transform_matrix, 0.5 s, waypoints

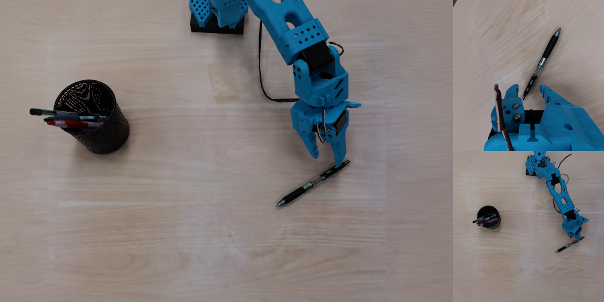R 282 182 59, 42 26 -87, -41 -81 -43, 28. Camera 466 47 538, -36 -3 -93, -6 100 0
matrix: 0.813 -0.405 0.417 0.282 -0.533 -0.806 0.256 0.182 0.233 -0.431 -0.872 0.059; gripper: 0.028

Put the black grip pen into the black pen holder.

matrix: 0.822 -0.379 0.425 0.296 -0.514 -0.816 0.266 0.193 0.246 -0.437 -0.865 0.015; gripper: 0.029
